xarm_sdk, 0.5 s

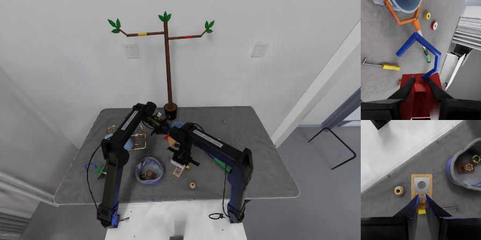R 196 -38 182, -28 19 -94, 59 81 -1, 8. L 402 13 208, -14 -75 -64, 17 -66 73, 16. Camera -125 -22 880, 68 -3 -73, -4 -100 1
right.set_servo_cartesian([195.9, -38.0, 182.3, -179.5, -19.5, 144.0])
right.set_gripper_position(71)
left.set_servo_cartesian([401.8, 13.0, 207.7, 131.2, 12.7, 0.4])
left.set_gripper_position(147)

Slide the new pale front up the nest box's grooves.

right.set_servo_cartesian([203.2, -44.4, 207.7, -177.2, -22.4, 120.2])
right.set_gripper_position(0)
left.set_servo_cartesian([401.7, 13.1, 207.7, 131.2, 12.7, 0.4])
left.set_gripper_position(0)
